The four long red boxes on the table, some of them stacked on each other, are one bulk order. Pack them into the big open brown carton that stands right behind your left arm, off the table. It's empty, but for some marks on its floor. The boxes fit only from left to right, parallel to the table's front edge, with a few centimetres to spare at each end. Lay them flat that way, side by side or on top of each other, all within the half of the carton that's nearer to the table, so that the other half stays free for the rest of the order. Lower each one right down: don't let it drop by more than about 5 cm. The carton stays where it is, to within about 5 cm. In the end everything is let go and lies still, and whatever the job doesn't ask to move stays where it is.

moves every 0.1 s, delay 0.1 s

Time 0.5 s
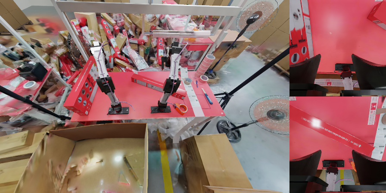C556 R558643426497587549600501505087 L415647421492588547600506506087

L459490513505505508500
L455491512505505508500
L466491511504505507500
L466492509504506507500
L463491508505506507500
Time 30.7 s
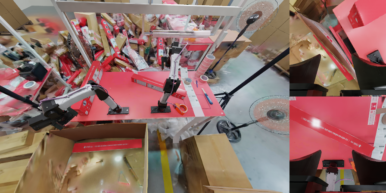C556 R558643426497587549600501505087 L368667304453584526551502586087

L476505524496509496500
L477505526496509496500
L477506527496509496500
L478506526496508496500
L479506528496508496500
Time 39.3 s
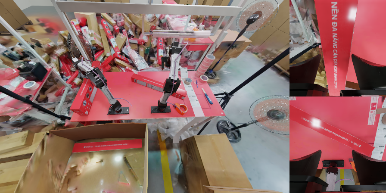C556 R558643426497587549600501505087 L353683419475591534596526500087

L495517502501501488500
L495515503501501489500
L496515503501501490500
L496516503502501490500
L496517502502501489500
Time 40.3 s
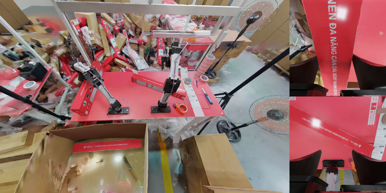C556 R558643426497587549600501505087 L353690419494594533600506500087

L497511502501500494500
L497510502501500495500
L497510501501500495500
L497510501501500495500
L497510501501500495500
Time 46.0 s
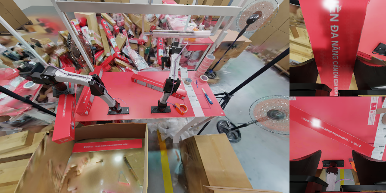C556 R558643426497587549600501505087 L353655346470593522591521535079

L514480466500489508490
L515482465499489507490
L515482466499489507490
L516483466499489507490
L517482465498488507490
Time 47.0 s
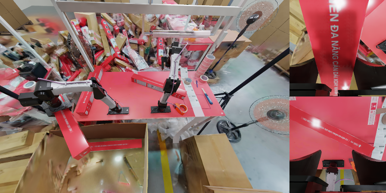C556 R558643426497587549600501505087 L361655311463592509571522567079

L522482469497488506490
L523482469496488506490
L523482470496488506490
L524482470495488506490
L523482471495488506490
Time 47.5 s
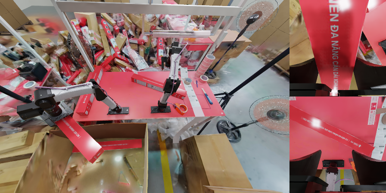C556 R558643426497587549600501505087 L371655297462593502556522580079

L525482471495488506490
L527482471494487506490
L526482472494488506490
L528482474494488505490
L529482474494488505490
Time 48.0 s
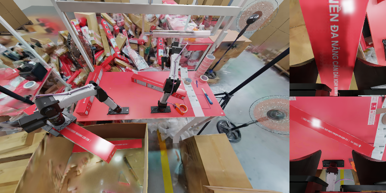C556 R558643426497587549600501505087 L383655283462592494539522589079

L528482475493488505490
L530482476493488505490
L531483477493488504490
L531483477493488504490
L531483479493488504490
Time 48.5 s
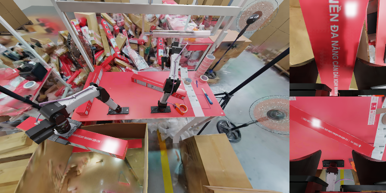C556 R558643426497587549600501505087 L397655273464592486521522595079

L530483481493489504490
L526483483493490503490
L519483487493493503490
L514484490493495503490
L513485493493496503490
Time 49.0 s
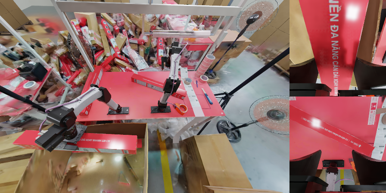C556 R558643426497587549600501505087 L410654266467592480505523597079

L511485494493496502490
L509485495493497502490
L507485496493497502490
L507485495493497502490
L508485495493497502490
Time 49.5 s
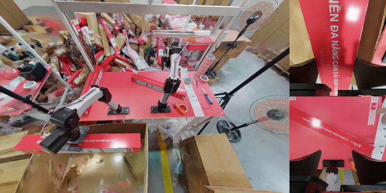C556 R558643426497587549600501505087 L414654264468592478500523597079

L508485495493497502490
L505485496493498502490
L502485497493499502490
L499485498493500502490
L499485498493500502490
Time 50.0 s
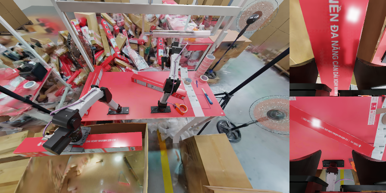C556 R558643426497587549600501505087 L417654263469592477497523597079

L499485498493500502490
L499485497493500502490
L499485498493500502490
L499486498493500502490
L500486498494500502490
L500486499494500502490
L500486500494500502490
L499486500494500502490
L499487500494500502490
L499498496498500502490
L500510492503500502490
L500523488507500502490
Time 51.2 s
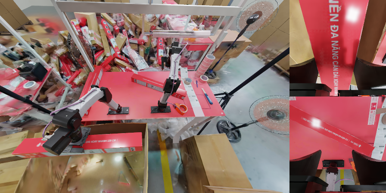C556 R558643426497587549600501505087 L417654262468592476496524597079

L500533485511501502490
L499526489508501502490
L498526490506502503490
L497526491505502503490
L497533490506501503490
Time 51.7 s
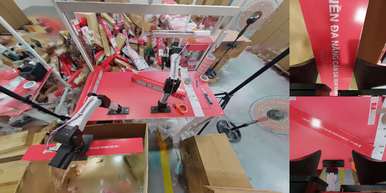C556 R558643426497587549600501505087 L419667256468594488495511599079

L498541490506501502490
L499543491505501502490
L499539493504501502490
L498538495503501502490
L498538495503501502490
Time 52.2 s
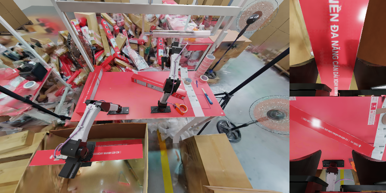C556 R558643426497587549600501505087 L419684250467594494495505600079

L498540496504501502490
L498528500503500502490
L498528500503500502490
L498530500
L498538498
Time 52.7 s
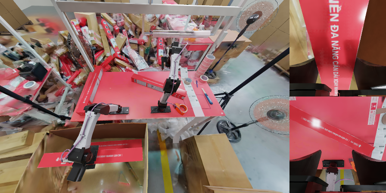C556 R558643426497587549600501505087 L419699246467594497496502600079

L499530504503500502490
L499530507504500501490
L498531504
L497538501
L498529506503501502490
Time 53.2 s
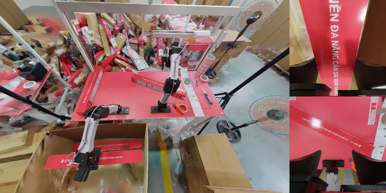C556 R558643426497587549600501505087 L419713244467594496495502600079

L499531510504501502490
L498532507
L497538505
L498529509
L498530511503500501490
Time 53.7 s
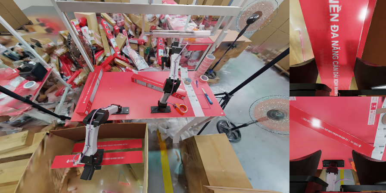C556 R558643426497587549600501505087 L419729244467594498496501600079

L498532507
L497538505
L498529510
L499531513504500501490
L498532508
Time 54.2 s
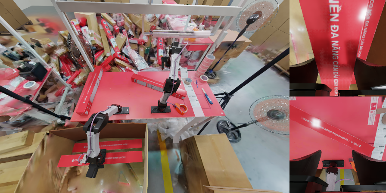C556 R558643426497587549600501505087 L419743245467594499496500600079

L497538505
L498529510
L499528513503500501490
L498526509
L497525505
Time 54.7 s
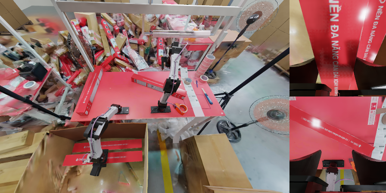C556 R558643426497587549600501505087 L419756245467594498496500600079

L498523509
L498514508
L497510505
L497508503
L497509503
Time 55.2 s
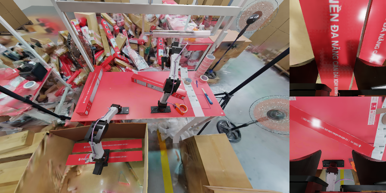C556 R558643426497587549600501505087 L419765246467594499496500600079

L497509504
L497507502
L497505501
L496505500
L496503499
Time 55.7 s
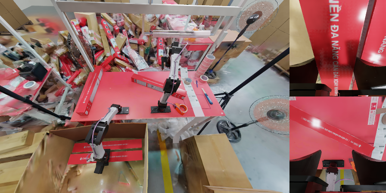C556 R558643426497587549600501505087 L420769247467594500496499600079

L496500499
L496497498
L496496497
L496496497
L496496497
L496496497
L496496497
L496496498
L496496498
L497496495
L497496492
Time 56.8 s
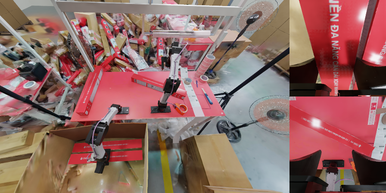C556 R558643426497587549600501505087 L420771247467594500496499600079

L497496489
L498496488
L498497491
L499501495
L498504498
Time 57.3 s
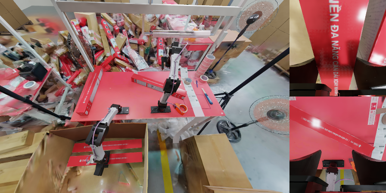C556 R558643426497587549600501505087 L419771243467594498496501600079

L498505500
L498506500
L498505499
L499506499
L499509500
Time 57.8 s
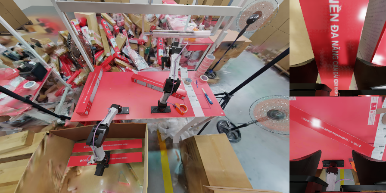C556 R558643426497587549600501505087 L419773243466594499496499600079

L499511500
L500500500
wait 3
L500501500500500500514
L500501500500500500510
L500500500500500500508
L500501502
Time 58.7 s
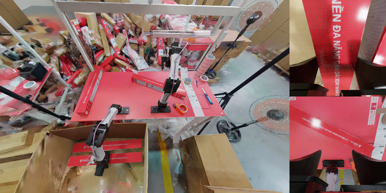C556 R558643426497587549600501505087 L419773242465594499496500600086

L500502502
L500502502
L500489503
L501477502
L501463503
L500449501
L500449501
L502452507
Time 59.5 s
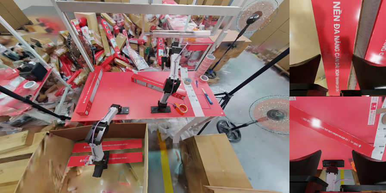C556 R558643426497587549600501505087 L419764242465594499496499600087

L503455514
L504454520
L504464517
L504464516
L505463520
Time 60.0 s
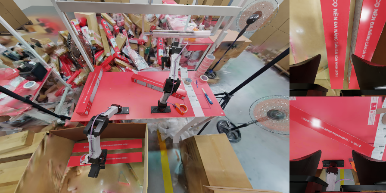C556 R558643426497587549600501505087 L419747244465594497496502600087

L505458523501500499500
L504464517
L504463517
L505464522
L506460524
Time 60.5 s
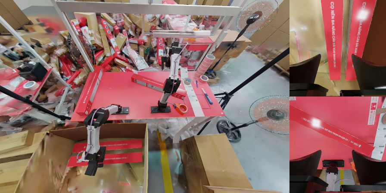C556 R558643426497587549600501505087 L420732248465594497496502600087

L505466518
L505466517
L505465520
L505459520
L504464513
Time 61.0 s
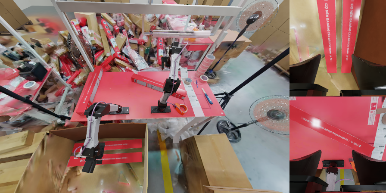C556 R558643426497587549600501505087 L421718255465594499496499600087

L504462510497500500500
L504459511
L505453514
L503460508496500500500
L502460509496500500500
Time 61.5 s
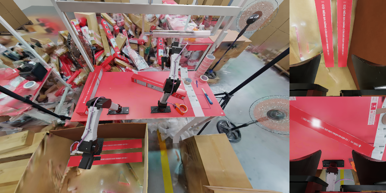C556 R558643426497587549600501505087 L422703259465594499496499600087

L501461514
L500456516
L499462511496501500500
L493464514496503500500
L488465520498505500500
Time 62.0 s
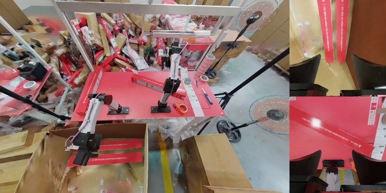C556 R558643426497587549600501505087 L423688263465594497496502600087

L483462523498506500500
L484468518497506501500
L480473520497507501500
L475478526499509501500
L469477531499512501500
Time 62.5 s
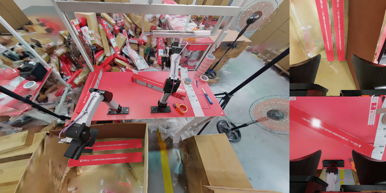C556 R558643426497587549600501505087 L417677270464593498504503600087

L476480525499509501500
L476483526498509502500
L473488530499510501500
L468490537500513501500
L476494533501510501500
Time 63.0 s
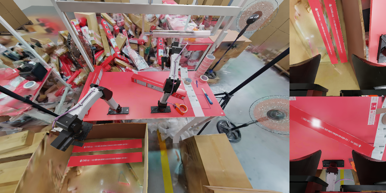C556 R558643426497587549600501505087 L405670278463593501521507598087

L479498535502509501500
L479503539503510500500
L476504545504512500500
L481504537503509500500
R505500499500502500500 L483504536503509500500
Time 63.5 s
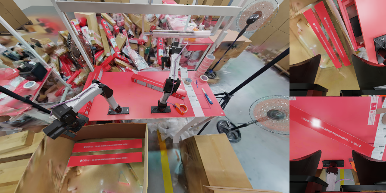C556 R558643426497587549600501505087 L394668290461592508538508592087

R510500498500504500500 L482504539502511500500
R515500498500506500500 L479505544502513500500
R513500498500505500500 L485504536502510500500
R514500497500506500500 L487504537502509500500
R517500496500507500500 L487505539502510500500
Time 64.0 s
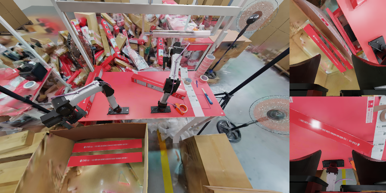C556 R562643425499587549600501499087 L384668303461591514553509584087

R521500495500508500500 L485505546503513500500
R517500496500507500500 L490505537503510499500
R516500496500507500500 L492505538502510499500
R517500495500507500500 L492505541502510499500
R521500494500508500500 L491505547502512500500
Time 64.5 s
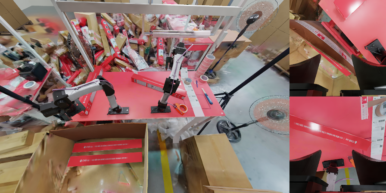C556 R569643424504587549599501489087 L377668317463590521567510573087

R516500495500507500500 L495505537502509499500
R516500494500507500500 L498506538502509499500
R517500493500507500500 L499506542502510499500
R520500492500509500500 L499505548502512499500
R515500494500507500500 L502505538502509498500
